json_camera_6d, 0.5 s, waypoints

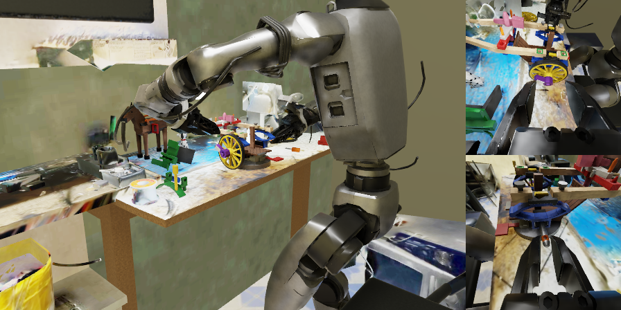R 105 -40 1016, -77 51 -39, -55 -24 80, 13. L -52 -54 871, 69 33 65, 68 2 -73, 39. Camera 302, 0 -96 -29
{"right": {"position": [0.105, -0.040, 1.016], "rotation": [-0.312, -0.830, -0.463, -0.555, -0.237, 0.798], "gripper": 0.013}, "left": {"position": [-0.052, -0.054, 0.871], "rotation": [0.255, -0.943, 0.214, 0.680, 0.018, -0.733], "gripper": 0.039}}

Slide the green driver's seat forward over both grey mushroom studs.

{"right": {"position": [0.114, -0.038, 1.006], "rotation": [-0.334, -0.844, -0.419, -0.444, -0.252, 0.860], "gripper": 0.013}, "left": {"position": [-0.050, -0.056, 0.872], "rotation": [0.249, -0.948, 0.197, 0.677, 0.025, -0.735], "gripper": 0.040}}
